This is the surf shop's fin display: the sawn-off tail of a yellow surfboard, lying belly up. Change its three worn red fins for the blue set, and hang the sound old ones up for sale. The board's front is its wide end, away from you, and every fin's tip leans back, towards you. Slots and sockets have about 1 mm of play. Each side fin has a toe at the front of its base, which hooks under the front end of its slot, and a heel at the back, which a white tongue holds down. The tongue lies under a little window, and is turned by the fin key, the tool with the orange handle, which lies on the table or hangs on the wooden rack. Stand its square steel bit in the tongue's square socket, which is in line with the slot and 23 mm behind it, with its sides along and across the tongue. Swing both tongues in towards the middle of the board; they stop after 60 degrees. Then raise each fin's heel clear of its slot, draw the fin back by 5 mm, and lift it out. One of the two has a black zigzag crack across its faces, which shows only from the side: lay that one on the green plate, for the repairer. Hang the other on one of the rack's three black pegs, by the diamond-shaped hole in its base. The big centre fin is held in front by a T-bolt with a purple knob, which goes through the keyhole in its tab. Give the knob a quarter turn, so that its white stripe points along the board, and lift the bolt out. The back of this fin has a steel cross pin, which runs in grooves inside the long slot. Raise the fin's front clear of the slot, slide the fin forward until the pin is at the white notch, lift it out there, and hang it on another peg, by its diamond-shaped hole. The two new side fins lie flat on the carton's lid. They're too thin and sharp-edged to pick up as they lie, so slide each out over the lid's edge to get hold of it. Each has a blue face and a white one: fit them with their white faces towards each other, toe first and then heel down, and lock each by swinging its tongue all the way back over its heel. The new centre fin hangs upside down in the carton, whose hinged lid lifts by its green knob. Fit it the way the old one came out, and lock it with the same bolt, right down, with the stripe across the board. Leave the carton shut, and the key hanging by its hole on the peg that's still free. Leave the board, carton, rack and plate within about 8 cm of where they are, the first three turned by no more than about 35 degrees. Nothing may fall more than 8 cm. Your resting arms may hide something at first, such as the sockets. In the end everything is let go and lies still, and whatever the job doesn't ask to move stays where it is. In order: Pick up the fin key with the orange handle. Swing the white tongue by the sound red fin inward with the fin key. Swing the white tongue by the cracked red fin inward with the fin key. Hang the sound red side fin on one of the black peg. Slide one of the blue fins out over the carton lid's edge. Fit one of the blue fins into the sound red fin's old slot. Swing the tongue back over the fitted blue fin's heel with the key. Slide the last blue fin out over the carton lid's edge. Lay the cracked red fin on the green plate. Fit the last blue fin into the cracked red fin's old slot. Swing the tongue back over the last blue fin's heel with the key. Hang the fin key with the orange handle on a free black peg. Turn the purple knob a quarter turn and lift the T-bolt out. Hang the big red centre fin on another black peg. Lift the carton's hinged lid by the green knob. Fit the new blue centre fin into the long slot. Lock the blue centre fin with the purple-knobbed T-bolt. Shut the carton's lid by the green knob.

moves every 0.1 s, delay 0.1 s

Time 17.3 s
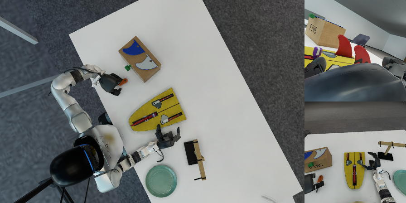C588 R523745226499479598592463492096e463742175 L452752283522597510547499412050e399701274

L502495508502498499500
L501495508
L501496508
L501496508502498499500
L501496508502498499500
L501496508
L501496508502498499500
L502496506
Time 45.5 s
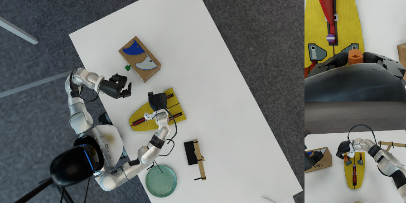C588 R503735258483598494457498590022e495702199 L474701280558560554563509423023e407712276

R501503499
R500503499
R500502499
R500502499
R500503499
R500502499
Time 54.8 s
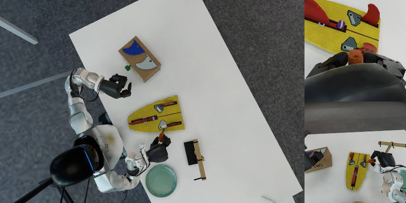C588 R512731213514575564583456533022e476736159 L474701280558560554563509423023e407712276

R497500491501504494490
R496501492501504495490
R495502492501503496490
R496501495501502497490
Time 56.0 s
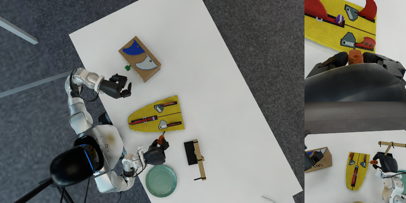C588 R512732210524572565582449527022e470738157 L474701280558560554563509423023e407712276

R497502498
R497502498
R497501499
R497501499
R498501499
R498500499
R499500499
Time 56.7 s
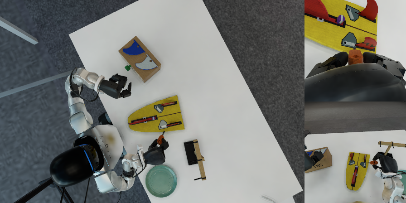C588 R511732210523573565582450528022e470737156 L474701280558560554563509423023e407712276

R499500499
R499500499
R499500499
R499500499
R499500499
R498500499
R498500499
R500500497499493501490
R502500495498486503490
R503499495498481504490
R503497497500479505490
R504497497500479504490
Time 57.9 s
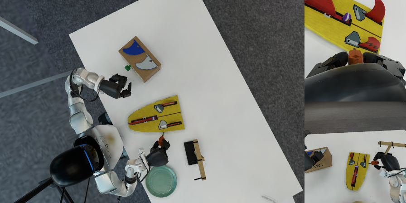C588 R512732208510575565578453542022e471733149 L474701280558560554563509423023e407712276

R505498495500479504490
R505498495500480504490
R506497494499480504490e506489491
R506498494499480504490
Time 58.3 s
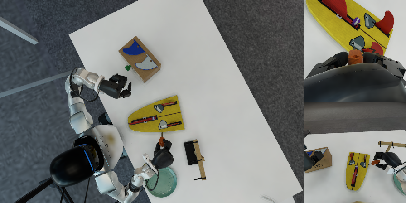C588 R514732207490576564567458561022e473728143 L474701280558560554563509423023e407712276

R507496494499480503490
R507496494499480503490
R506495494499479503490
R506496494499479504490
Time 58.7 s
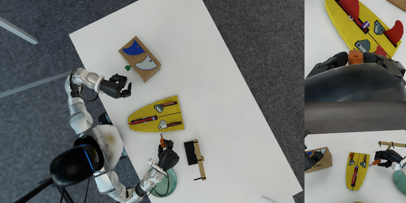C588 R516732206471577557552462577022e477724142 L474701280558560554563509423023e407712276

R506496494499480504490
R503498495500487503490
R502498496501494502490
R501497497
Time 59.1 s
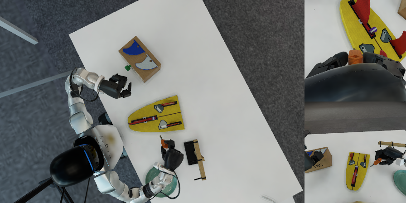C588 R517732205458576549536465586022e482721144 L474701280558560554563509423023e407712276

R502496499
R502495499
R502495499
R502495499
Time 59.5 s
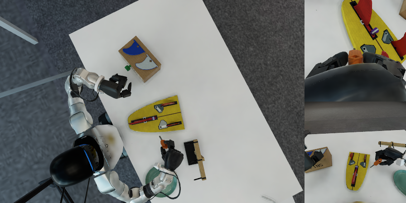C588 R517733204456576548536466587022e482721144 L474701280558560554563509423023e407712276

R502495499
R502495499
R502495499
R502495499
R502496500
R502497500
R502498500
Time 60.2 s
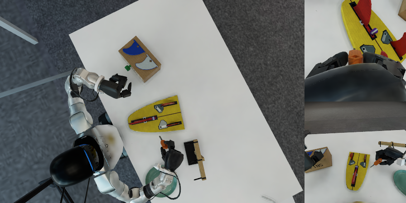C588 R517732204456576549536465587022e482721144 L474701280558560554563509423023e407712276

R502498500
R501498500
R501498500
R501498500
R501498500
R501498500
R501498500
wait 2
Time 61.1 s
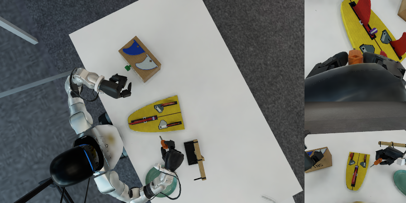C588 R517732204457576549536465586022e483721145 L474701280558560554563509423023e407712276

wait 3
R500500508495495496490
R499501517491489492490
R497505522488485489490
R494510523486483490490
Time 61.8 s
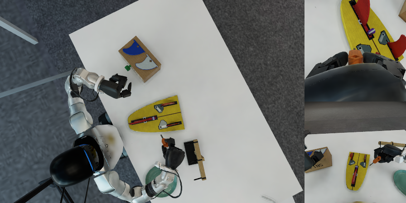C588 R518729208459581542527466590022e486720147 L474701280558560554563509423023e407712276

R494511523486483489490
R494511523486483489490
R493512522486484489490
R493511520487485490490
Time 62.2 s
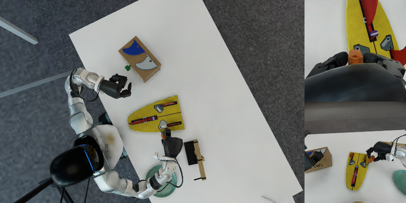C588 R516730216465591523503477597022e493718155 L474701280558560554563509423023e407712276

R495510514490489493490
R496509511491491494490
R496508510492492495490
R495507511493492495490
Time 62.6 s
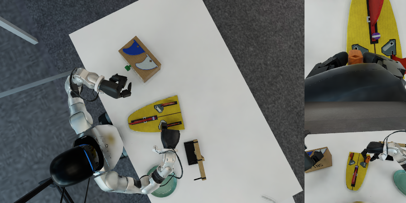C588 R515732221471595508489488599022e496716161 L474701280558560554563509423023e407712276

R496507509494493495490
R497505508495494496490
R498507505497496497490
R498509504498497498490
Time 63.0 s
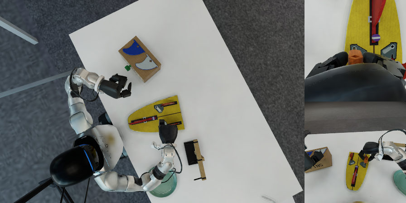C588 R514733224476597501481494598022e498715165 L474701280558560554563509423023e407712276

R499509503
R498508502
R498506501
R498504501
